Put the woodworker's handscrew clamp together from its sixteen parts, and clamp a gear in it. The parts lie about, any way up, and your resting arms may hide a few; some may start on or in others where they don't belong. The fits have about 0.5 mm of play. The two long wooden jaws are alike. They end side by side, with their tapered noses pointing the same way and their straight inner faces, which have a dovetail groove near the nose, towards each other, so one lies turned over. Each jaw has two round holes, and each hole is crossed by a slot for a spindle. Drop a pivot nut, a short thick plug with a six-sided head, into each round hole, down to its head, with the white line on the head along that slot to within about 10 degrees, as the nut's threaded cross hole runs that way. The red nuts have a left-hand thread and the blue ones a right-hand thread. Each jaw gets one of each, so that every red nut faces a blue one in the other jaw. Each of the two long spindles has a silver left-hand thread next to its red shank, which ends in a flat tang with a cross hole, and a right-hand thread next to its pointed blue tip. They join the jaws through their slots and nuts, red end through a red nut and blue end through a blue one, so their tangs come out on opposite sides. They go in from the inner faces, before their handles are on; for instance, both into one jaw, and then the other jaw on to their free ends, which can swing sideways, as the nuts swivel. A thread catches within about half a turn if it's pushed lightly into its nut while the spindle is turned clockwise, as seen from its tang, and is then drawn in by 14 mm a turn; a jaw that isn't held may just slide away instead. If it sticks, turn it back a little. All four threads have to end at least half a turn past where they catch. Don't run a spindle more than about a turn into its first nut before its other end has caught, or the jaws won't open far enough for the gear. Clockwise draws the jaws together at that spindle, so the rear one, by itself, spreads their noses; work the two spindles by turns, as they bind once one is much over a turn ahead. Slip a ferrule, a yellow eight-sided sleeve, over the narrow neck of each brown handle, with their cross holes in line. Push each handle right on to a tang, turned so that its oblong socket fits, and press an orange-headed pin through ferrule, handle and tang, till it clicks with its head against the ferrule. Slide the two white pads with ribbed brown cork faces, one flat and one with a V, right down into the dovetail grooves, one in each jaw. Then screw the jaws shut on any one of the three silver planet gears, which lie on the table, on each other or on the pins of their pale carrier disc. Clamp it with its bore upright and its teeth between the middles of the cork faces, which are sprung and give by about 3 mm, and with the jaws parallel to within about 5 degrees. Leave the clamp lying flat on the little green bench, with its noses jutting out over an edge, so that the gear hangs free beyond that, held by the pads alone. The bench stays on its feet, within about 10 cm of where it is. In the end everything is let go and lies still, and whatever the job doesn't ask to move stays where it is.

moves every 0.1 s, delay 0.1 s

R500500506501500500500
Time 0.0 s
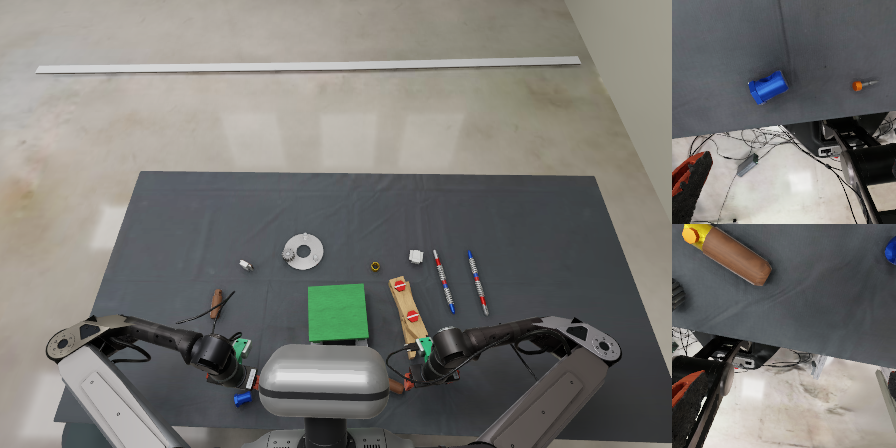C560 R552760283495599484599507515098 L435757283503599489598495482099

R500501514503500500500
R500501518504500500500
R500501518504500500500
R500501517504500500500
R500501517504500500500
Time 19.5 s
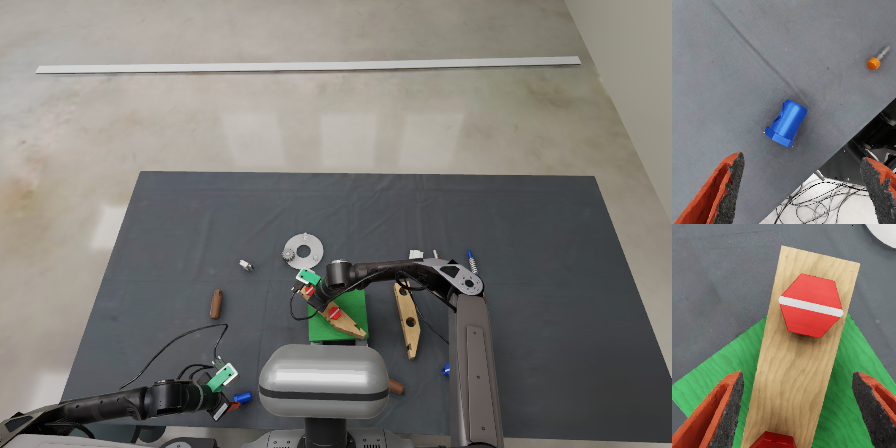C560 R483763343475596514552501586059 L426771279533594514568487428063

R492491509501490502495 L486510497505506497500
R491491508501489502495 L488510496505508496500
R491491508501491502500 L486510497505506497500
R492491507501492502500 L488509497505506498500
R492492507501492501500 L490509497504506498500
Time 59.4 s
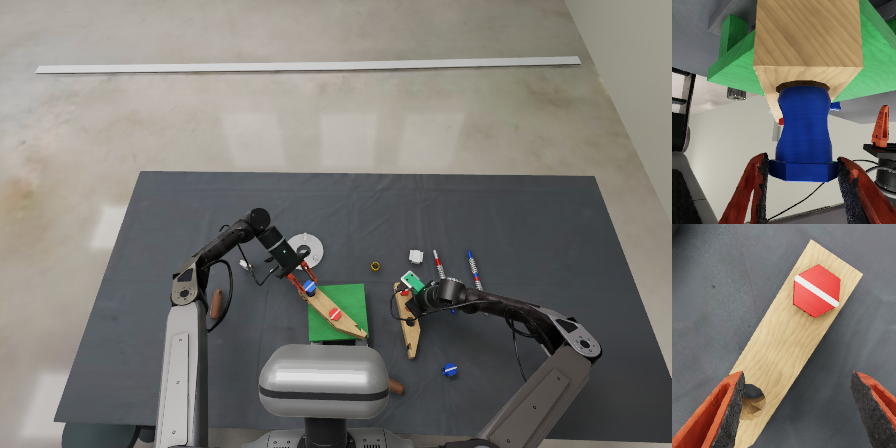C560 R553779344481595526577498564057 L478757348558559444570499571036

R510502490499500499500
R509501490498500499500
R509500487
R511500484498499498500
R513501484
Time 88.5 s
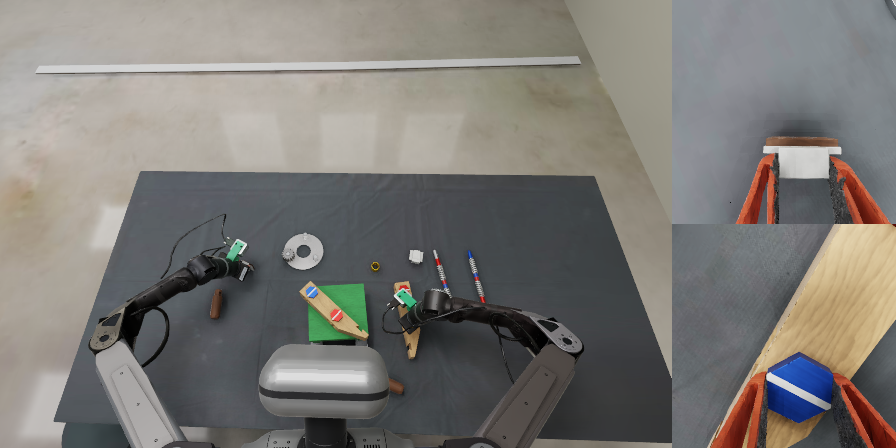C560 R551790332490599513580500561032 L419791381524586544587500451025

L500500501500500500475
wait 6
L500494500
L500488499
L500484499
L501481500
L499487499
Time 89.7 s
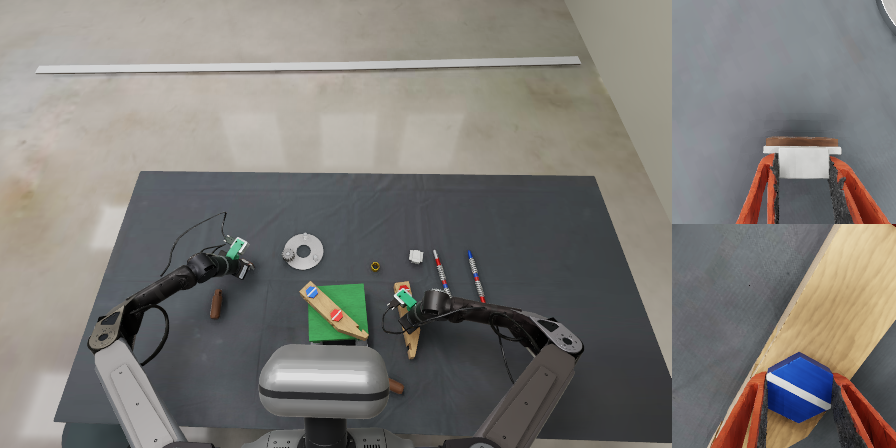C560 R551790332490599513580500561032 L419788381524587543587500451025

L500488498
L502486497
L503482498
L503482498500501500490
L503483498
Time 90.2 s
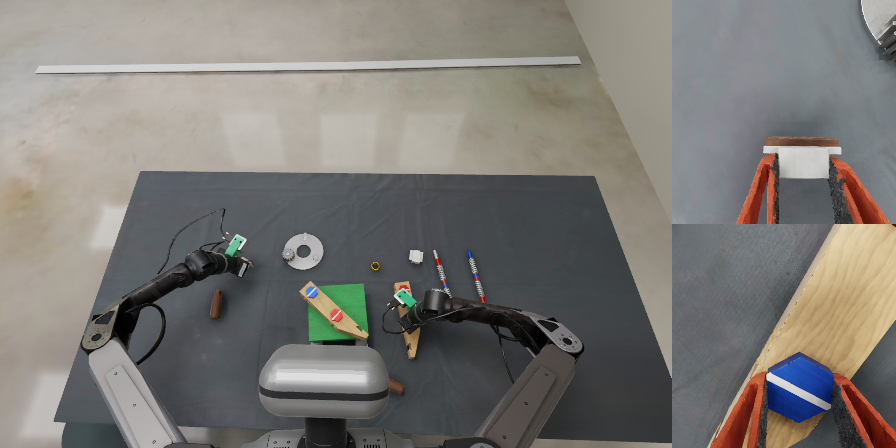C560 R551790332490599513580500561032 L420782380524587543587500451025

L503482498
L502486498
L502487498
L502486497
L504482497
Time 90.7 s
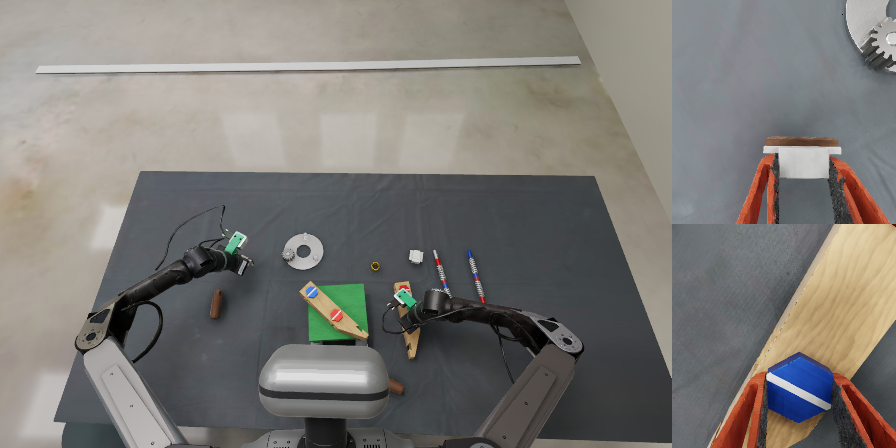C560 R551790332490599513580500561032 L422776379524587543587500450025

L504482497501501500490
L504483497
L504483497
L504483497
L502487498
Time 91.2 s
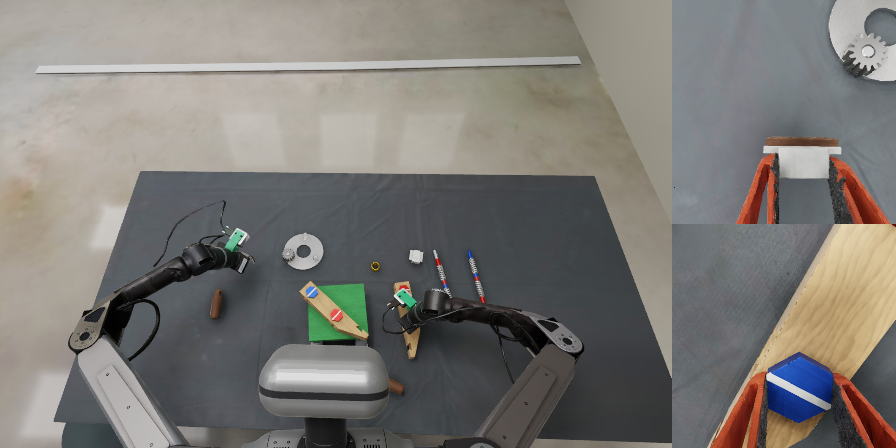C560 R551790332490599513580500561032 L424769378525587543586501450025

L502488497
L504486496
L505483496500501499490
L505483496
L504483496
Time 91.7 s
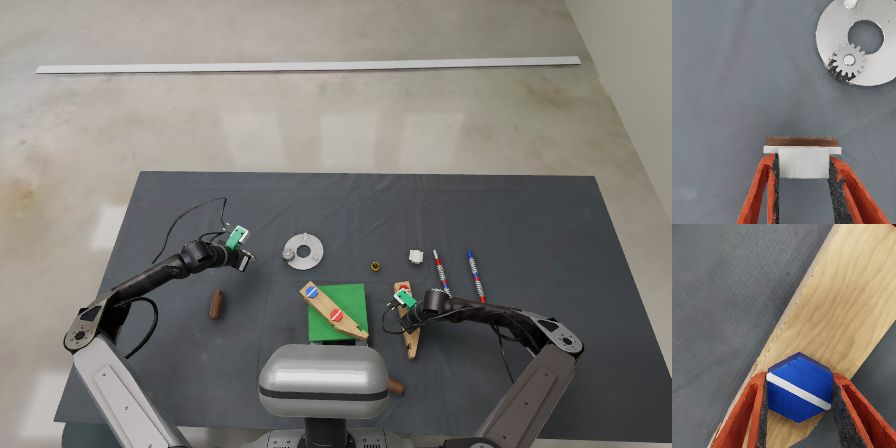C560 R551790332490599513580500561032 L426763377525587542586500449025

L505483496
L505483496
L503488497
L505490496501501500490
L508490494
